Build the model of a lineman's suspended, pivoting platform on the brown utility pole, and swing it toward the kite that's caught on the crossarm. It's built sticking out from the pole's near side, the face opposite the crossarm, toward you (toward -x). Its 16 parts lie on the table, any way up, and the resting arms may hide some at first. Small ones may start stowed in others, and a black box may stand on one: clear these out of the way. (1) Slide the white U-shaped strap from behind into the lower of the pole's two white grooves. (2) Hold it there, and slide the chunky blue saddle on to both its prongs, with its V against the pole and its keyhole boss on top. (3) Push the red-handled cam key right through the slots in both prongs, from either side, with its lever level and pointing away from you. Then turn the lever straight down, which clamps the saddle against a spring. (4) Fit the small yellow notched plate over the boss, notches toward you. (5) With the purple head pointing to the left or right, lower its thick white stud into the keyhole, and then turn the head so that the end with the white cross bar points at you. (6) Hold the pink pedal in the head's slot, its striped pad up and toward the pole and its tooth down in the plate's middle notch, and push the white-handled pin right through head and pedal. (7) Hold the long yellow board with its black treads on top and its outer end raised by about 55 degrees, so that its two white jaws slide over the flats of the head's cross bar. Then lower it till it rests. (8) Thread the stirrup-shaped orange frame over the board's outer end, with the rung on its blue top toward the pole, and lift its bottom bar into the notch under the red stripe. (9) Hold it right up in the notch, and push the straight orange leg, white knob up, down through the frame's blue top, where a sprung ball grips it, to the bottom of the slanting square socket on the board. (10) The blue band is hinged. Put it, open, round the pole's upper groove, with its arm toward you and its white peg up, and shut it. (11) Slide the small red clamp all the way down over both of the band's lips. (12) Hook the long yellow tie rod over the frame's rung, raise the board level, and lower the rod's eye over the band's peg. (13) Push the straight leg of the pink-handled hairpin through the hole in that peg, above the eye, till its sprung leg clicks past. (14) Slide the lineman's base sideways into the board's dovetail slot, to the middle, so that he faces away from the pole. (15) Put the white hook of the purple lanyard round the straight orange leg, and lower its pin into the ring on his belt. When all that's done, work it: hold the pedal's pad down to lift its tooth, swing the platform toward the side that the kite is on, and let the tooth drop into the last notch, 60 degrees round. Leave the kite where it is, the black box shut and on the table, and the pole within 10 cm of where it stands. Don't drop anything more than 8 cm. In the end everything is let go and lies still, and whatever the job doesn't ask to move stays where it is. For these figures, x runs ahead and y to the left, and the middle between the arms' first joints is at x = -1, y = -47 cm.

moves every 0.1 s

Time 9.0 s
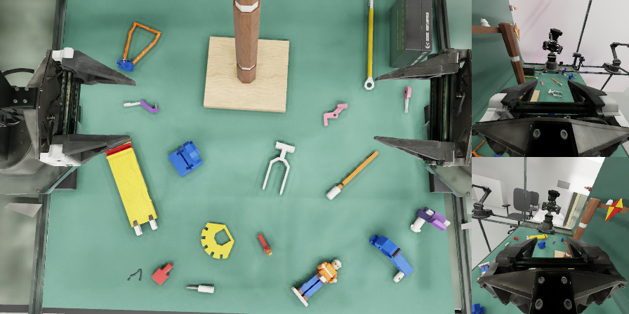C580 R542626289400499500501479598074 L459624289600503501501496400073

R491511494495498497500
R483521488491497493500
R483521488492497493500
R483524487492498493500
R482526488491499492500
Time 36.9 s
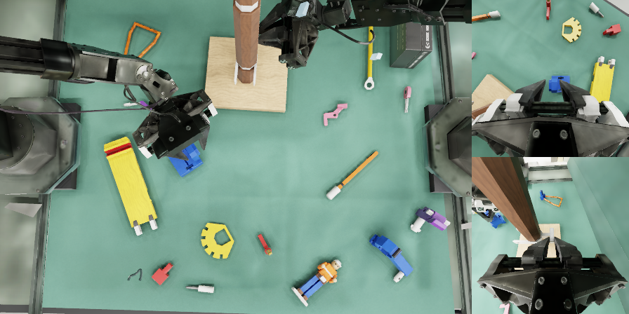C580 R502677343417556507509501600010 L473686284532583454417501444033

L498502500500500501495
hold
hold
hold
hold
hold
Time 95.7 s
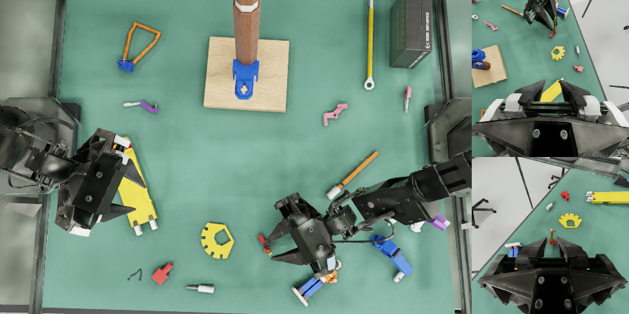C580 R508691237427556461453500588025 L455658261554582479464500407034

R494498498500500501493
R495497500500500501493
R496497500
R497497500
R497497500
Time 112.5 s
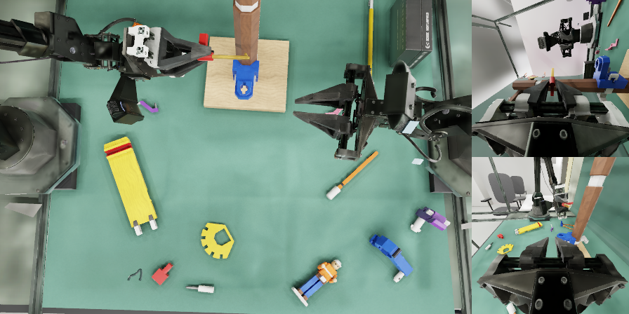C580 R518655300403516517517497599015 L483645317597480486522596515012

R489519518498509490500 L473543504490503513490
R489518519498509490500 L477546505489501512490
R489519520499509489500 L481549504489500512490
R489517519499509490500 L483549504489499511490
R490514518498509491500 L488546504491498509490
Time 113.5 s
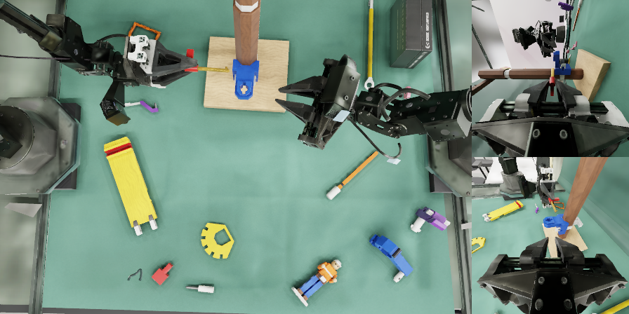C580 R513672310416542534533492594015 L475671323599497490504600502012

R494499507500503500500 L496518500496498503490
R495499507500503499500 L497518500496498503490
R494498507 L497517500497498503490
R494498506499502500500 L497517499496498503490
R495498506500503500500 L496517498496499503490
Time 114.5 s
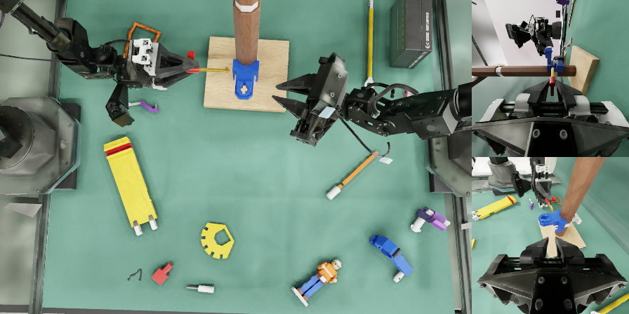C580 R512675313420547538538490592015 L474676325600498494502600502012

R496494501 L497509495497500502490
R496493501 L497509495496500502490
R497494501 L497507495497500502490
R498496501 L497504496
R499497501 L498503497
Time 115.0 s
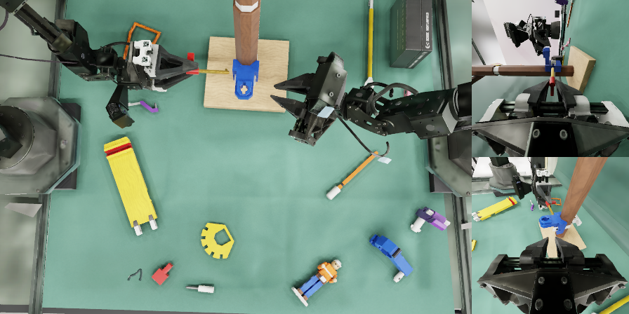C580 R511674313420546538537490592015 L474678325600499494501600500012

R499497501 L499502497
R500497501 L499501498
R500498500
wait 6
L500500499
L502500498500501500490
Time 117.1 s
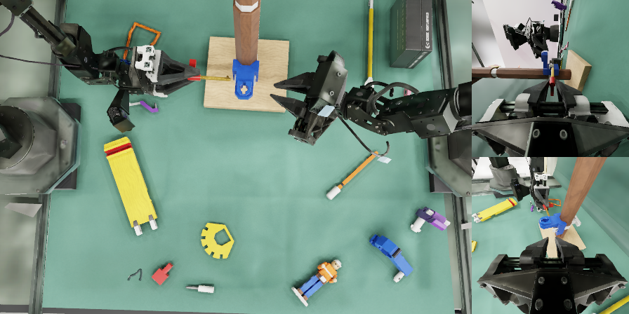C580 R511673313420546538538490592015 L475680323600500492500600498012

L504497503502500498490
L504497503
L504497504
L503497503
L503497503
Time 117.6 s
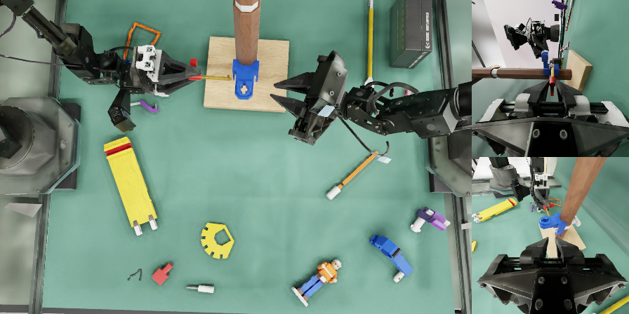C580 R511673313420546538538490592015 L475679323600499492501600498012

L502498502
L502498502
L501499501
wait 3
L501500500
L502500500
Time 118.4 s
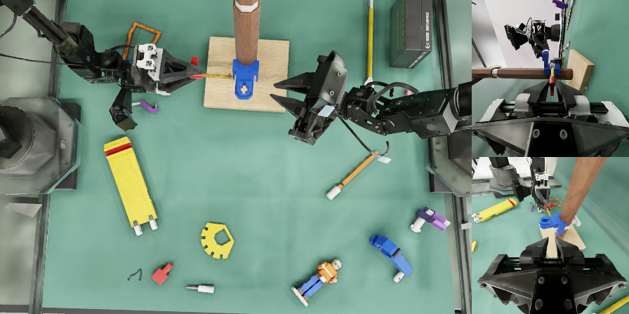C580 R511673313420546538538490592015 L476679323600498492501600499012

L503500500
L503500500
L503501500
L504500501
L504500500
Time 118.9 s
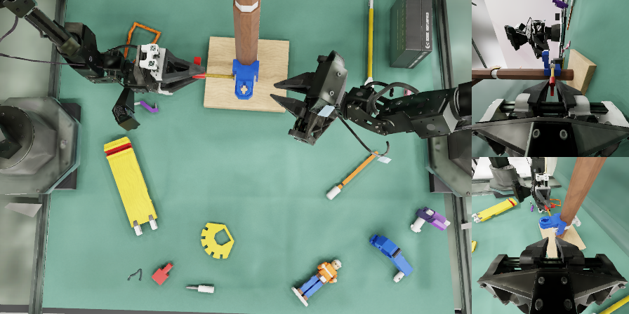C580 R511673313420546538538490592015 L477679323600498492502600500012

L504500500
L503499501
L503500501
L503500501
L504500501
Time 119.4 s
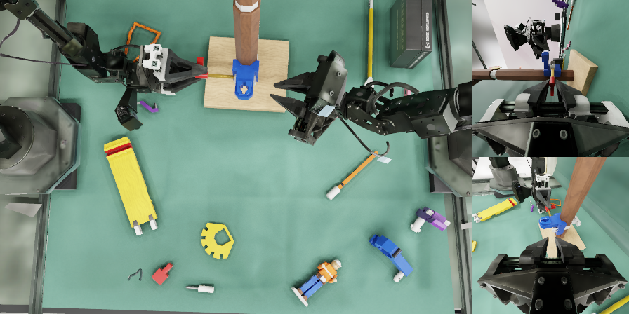C580 R511673313420546538538490592015 L479679323600498492502600500012

L502500500
hold
hold
hold
hold
hold
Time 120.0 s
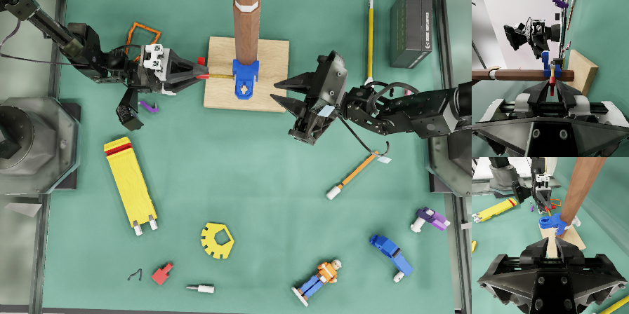C580 R511673313420546538538490592015 L479679323600498492502600499012

L504500501
L507500500
L509500501
L509500500
L509500500
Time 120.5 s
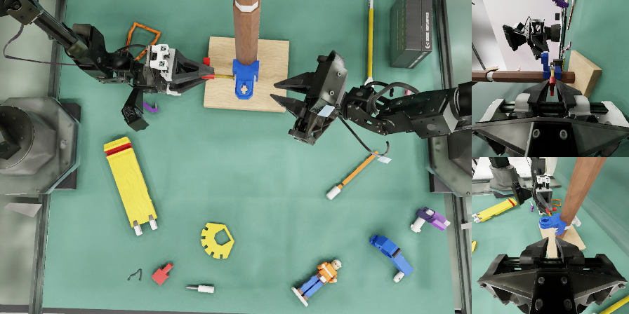C580 R511673313420546538538490592015 L482679323600499492501600499012

L509501500
L508500500
L507500501
L506501501
L506500501
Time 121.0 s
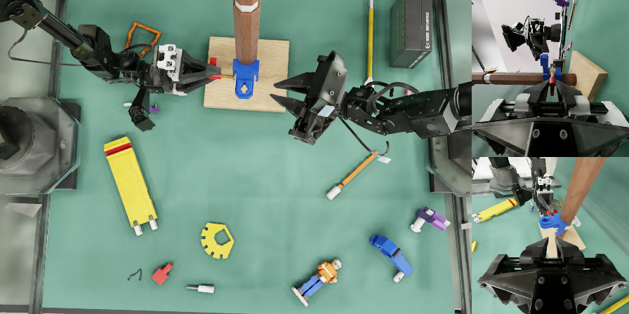C580 R511673313420546538538490592015 L485679323600499492501600500012

L506501500
L506501500
L506501501
L505500500
L505501500
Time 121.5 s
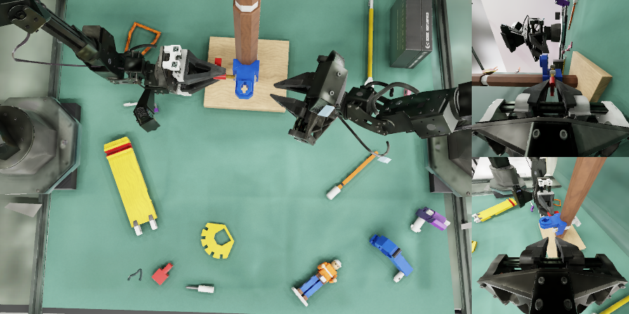C580 R511673313420546538538490592015 L488679323600499492501600500012

L506501500
L506501501500499499490
L507501501
L507501501
L507501500
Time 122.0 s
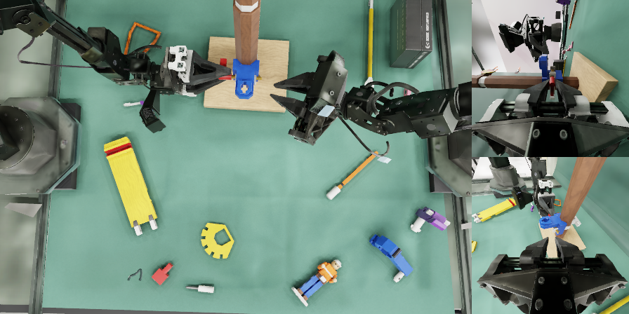C580 R511673313420546538538490592015 L490679322600498493502600500012

L505501501
L502501501
L501501501
L501500502
L501500502
hold
L501501501494500500490
L501500501488499500490
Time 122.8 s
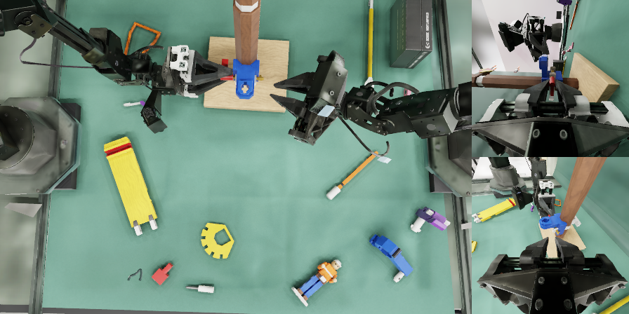C580 R511673313420546538538490592015 L491679322600498493502600495012

L501500501484499501490
L501500500483498501490
L501501501482498501490
L500500501482498501490
L500500501481499501490
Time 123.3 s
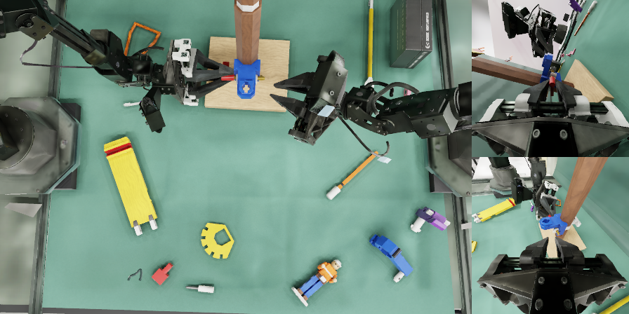C580 R511673313420546538538490592015 L492679322600498494500594467012

L499500500481499502490
L499500501481499502490
L499501501482498502490
L499499501482498501490
L499500501482499501490
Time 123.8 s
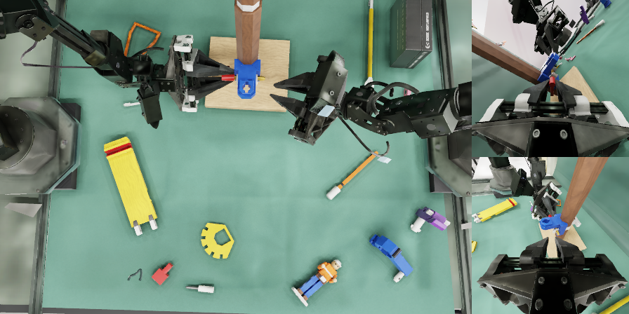C580 R511673313420546538538490592015 L492679322600497495499580441012

L498500501482499502490
L499501500482499502490
L498500501482499502490
L498500501482499502490
L498500501482498502490
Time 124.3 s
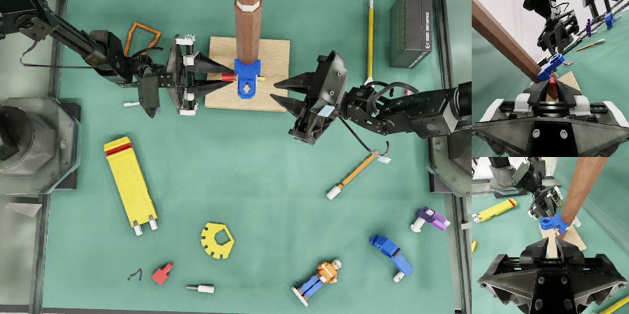C580 R511673313420546538538490592015 L492679322600498496498559419012

L498499500483499502490
L498499500483499502490
L498499500483499501490
L498500500482499501490
L499500500482499502490
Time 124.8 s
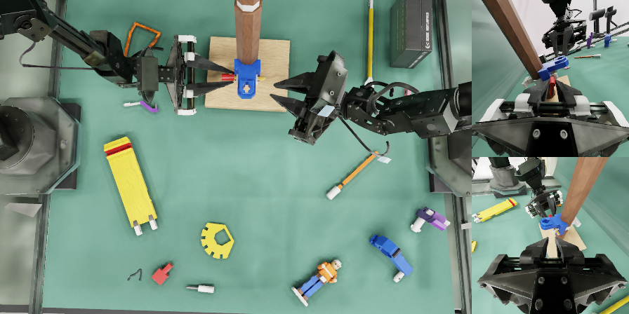C580 R511673313420546538538490592015 L492679322600499496497533406012

L498500500482499502490
L498500500483499502490
L499499500483499501490
L499500500484499502490
L499499500486499501490
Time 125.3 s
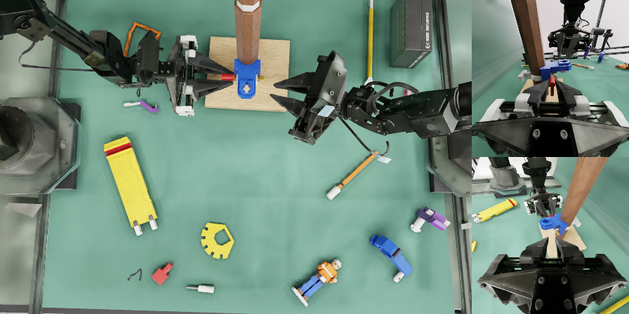C580 R511673313420546538538490592015 L492679322600499496497505400012

L498500501488499501490
L498500500494499501490
hold
hold
hold
hold
hold
hold
hold
L498501500
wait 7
L499500500501499501516
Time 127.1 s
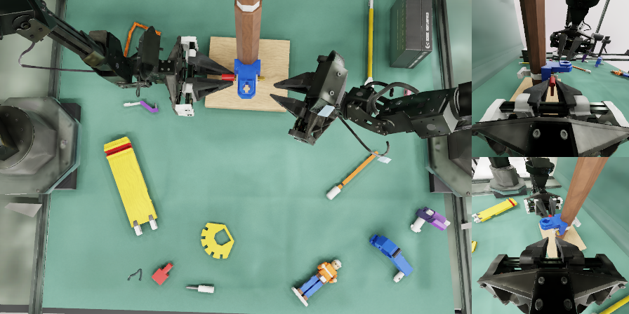C580 R511673313420546538538490592015 L492679322600500497497497400013

L498501500500499501516
L498500500500500501512
L498499499
L498499498
L499498499
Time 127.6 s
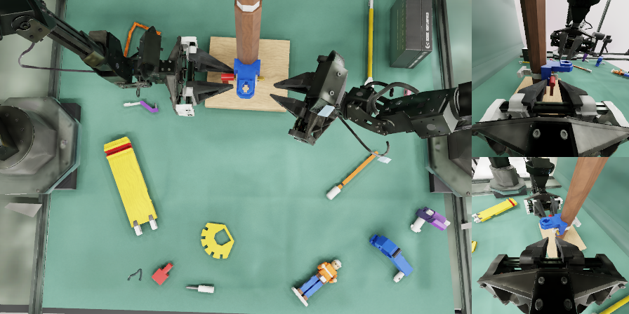C580 R511673313420546538538490592015 L492679322600500497497496400026

L499498499
hold
hold
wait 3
L488500501
L477499502
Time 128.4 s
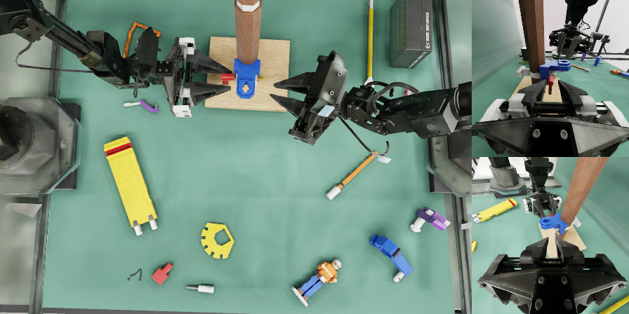C580 R511673313420546538538490592015 L489679321600501496496496400026

L477492500502500500540
L482487496504501501540
L493479485506503502534
L501475478508504503515
L504466469510505504505
